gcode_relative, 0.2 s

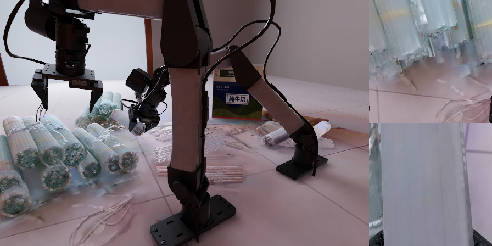R 429 181 80, 47 24 -85, -6 -95 -30, 54. L 271 408 241, 27 15 -95, -17 -96 -20, 93. Camera -311 456 383, 78 -52 -34, -55 -83 0

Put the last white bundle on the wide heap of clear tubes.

T1 G91 G1 X-5.8 Y-14.8 Z22.5 A-0.2 B0.2 C-2.6 S13.5
T2 G91 G1 X0.0 Y0.0 Z0.0 A0.0 B0.0 C0.0 S94.0
